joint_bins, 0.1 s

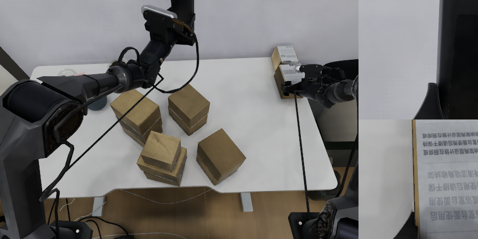R joints -23 148 -82 -51 -21 35, 527 -452 45, 70 1 -72, 0 -100 -1, 79. L joints -29 126 -83 -1 -43 2, 547 -9 371, 87 -49 8, -49 -87 0, 62. Camera -1 3 770, 48 1 -88, -3 -100 -3

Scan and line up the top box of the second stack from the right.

128 128 128 128 128 128 154 128 128 128 128 128 128 114
